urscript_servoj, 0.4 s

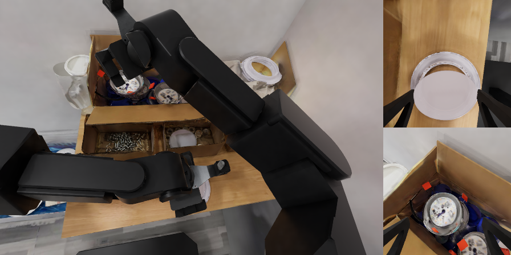R joints -71 31 59 -90 -67 -13 69, 577 -86 214, 53 41 -74, 62 -79 1, 97. L joints 74 7 -97 91 75 16 -63, 318 -217 50, 4 -37 -93, -99 -12 0, 83. Camera 237 -144 503, 47 -19 -86, -14 -98 14
servoj([-1.2323, 0.5377, 1.0287, -1.5755, -1.1736, -0.2246, 1.1988]) # right
rq_move(8) # right
servoj([1.2837, 0.1191, -1.6921, 1.5935, 1.3091, 0.2813, -1.1079]) # left
rq_move(43) # left

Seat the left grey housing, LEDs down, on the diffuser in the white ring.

rq_move(6) # right
servoj([1.2443, 0.1285, -1.6909, 1.5571, 1.2707, 0.2607, -1.1110]) # left
rq_move(53) # left
